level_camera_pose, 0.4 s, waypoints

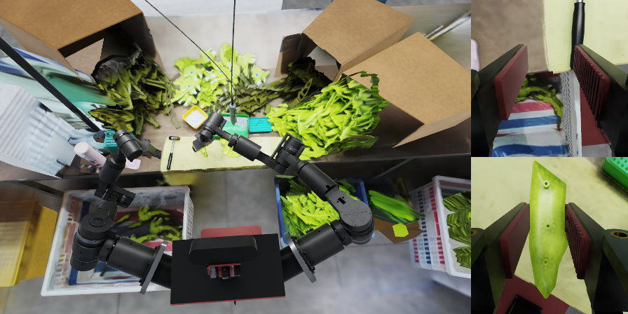R -188 1185 536, -20 94 28, 84 1 55, 30. L -416 1145 467, 1 98 18, 100 0 -8, 40. Camera 1279, 0 93 37, 100 0 0
R453796384480594528584501555030 L396786367501598518600500492040

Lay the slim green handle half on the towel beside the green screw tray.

R453802384480594528584501555000 L396786367501598518600500492041
